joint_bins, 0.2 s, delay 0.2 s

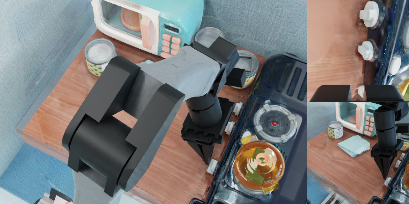R joints -8 112 69 -48 20 -11, 283 -105 33, -6 -34 -94, 7 -94 34, 0. Camera -15 -140 858, 39 20 -90, 46 -89 0

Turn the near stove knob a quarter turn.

135 116 134 108 127 136 83
